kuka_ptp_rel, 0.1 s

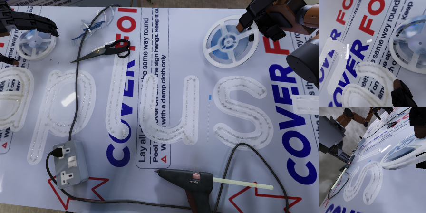R joints 137 -54 55 74 27 -59 -98, 626 -400 68, -41 76 -50, -36 37 86, 0, tips -102 -85 138, -89 -99 130, -52 -91 109, -37 -91 43, -19 -109 35. L joints -93 -56 -126 88 -92 -72 -110, 550 398 57, -17 16 -97, 93 -30 -21, 151, tips -95 46 167, -182 207 116, -160 232 111, -37 91 41, -19 109 34. Camera 227 -194 558, 24 9 -97, 8 -99 -7

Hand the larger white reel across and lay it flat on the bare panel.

R: PTP_REL {A1 -0.05, A2 0.00, A3 0.02, A4 0.01, A5 -0.10, A6 0.08, A7 0.10}
L: GRIP(150.4)
